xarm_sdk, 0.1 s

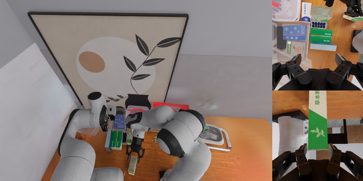R 120 50 160, -89 27 -38, -29 -96 0, 56. L 330 224 316, -1 -1 -100, -100 -1 1, 85. Camera -76 32 1139, 65 -3 -76, -6 -100 -1
right.set_servo_cartesian([119.6, 49.5, 159.6, 179.6, 67.8, -17.2])
right.set_gripper_position(556)
left.set_servo_cartesian([329.7, 224.4, 315.9, 179.4, -0.4, -89.3])
left.set_gripper_position(849)

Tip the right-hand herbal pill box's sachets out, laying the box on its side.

right.set_servo_cartesian([110.3, 52.1, 157.4, 179.6, 68.3, -17.2])
right.set_gripper_position(398)
